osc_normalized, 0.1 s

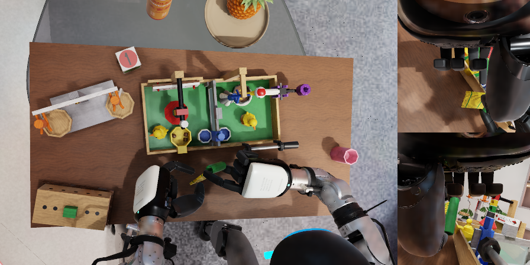R 191 0 239, 23 76 -61, 4 -63 -77, 70, tips -30 -54 209, -31 -141 218, -11 -72 124, 12 -75 124, 33 -86 130. L 181 55 263, 22 -81 -54, 79 47 -39, 24, tips 3 81 199, 4 123 206, 10 76 122, 32 81 120, 54 87 122. Camera 314 189 1016, -4 -18 -98, 3 -98 18

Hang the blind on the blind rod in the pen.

[0.003, 0.002, 0.000, 0.000, 0.000, 0.000, 0.56, 0.000, 0.000, 0.000, 0.000, 0.000, 0.000, 0.000, 0.000, 0.000, 0.000, 0.000, 0.000, 0.000, 0.000, 0.000, 0.000, 0.000, 0.000, 0.000, 0.000, 0.000, 0.60, 0.000, 0.000, 0.000, 0.000, 0.000, 0.000, 0.000, 0.000, 0.000, 0.000, 0.000, 0.000, 0.000, 0.000, 0.000]
